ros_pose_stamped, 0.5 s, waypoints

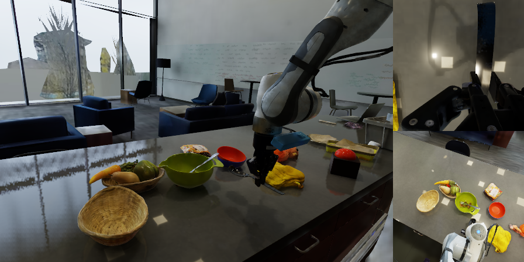R 377 8 92, -1 0 -100, 3 100 0, 18. Camera -24 608 446, 75 -60 -27, -61 -79 5
pose: {position: {x: 0.3768, y: 0.0076, z: 0.0921}, orientation: {x: -0.017, y: -1.000, z: 0.000, w: 0.007}}
gripper: {position: 0.0176}

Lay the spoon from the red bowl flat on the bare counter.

pose: {position: {x: 0.3858, y: 0.0084, z: 0.0162}, orientation: {x: -0.002, y: -1.000, z: 0.001, w: 0.002}}
gripper: {position: 0.0000}
